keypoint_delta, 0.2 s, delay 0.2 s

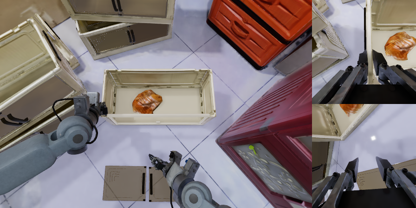R -15 877 1, -48 77 41, 72 62 -32, 39. L -236 790 230, 0 84 54, 100 0 1, 11. Camera 1016, 0 96 27, 100 0 0

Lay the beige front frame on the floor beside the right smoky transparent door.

R509502513508412573483455572 L500500500489500500511500500
